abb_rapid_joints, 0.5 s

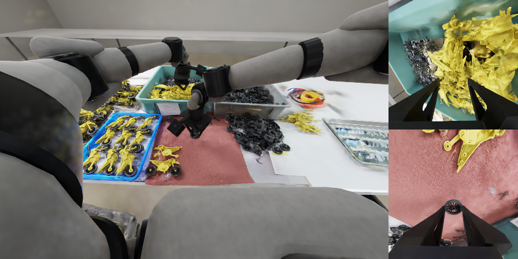R joints -94 26 -86 -112 11 29 -67, 386 52 42, -1 0 -100, 71 70 -1, 36. L joints -75 28 -57 -77 -12 31 -66, 672 107 117, 41 -5 -91, -90 11 -42, 59. Torso joints 440. Base. Camera 64 62 395, 70 -1 -72, -1 -100 1
T_ROB_R: MoveAbsJ [-93.8,26.5,-86.1,-112.0,11.4,29.2,-66.5], vmax, fine, tool0;
T_ROB_R: g_MoveTo 36.0;
T_ROB_L: MoveAbsJ [-74.7,28.0,-57.3,-77.3,-11.6,30.8,-65.5], vmax, fine, tool0;
T_ROB_L: g_MoveTo 59.3;
Set_torso [440.4];
Set_base [0.0,0.0,0.0];

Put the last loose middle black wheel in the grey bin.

T_ROB_R: MoveAbsJ [-97.7,33.5,-82.4,-110.0,12.7,25.9,-71.6], vmax, fine, tool0;
T_ROB_R: g_MoveTo 20.2;
T_ROB_L: MoveAbsJ [-82.1,36.5,-57.2,-85.6,-6.9,31.9,-71.3], vmax, fine, tool0;
T_ROB_L: g_MoveTo 60.4;
Set_base [-0.2,0.1,0.0];
